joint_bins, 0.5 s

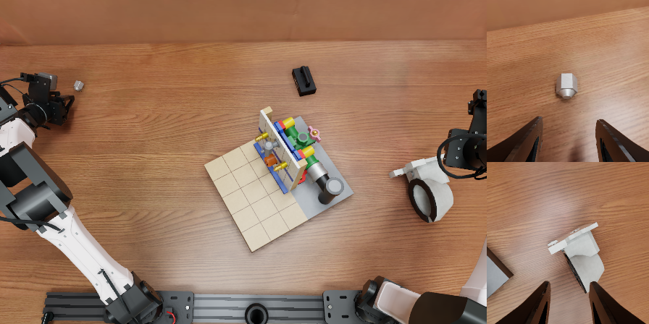R joints -27 80 85 -71 -2 -15, 285 -386 260, 38 -17 -91, -23 -97 9, 34. L joints 39 144 108 -12 42 38, 540 529 49, 80 -22 -56, -27 -96 -1, 42. Camera 25 33 888, 36 0 -93, 0 -100 0

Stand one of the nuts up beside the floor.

128 128 128 128 128 128 93 121 143 140 143 122 114 144
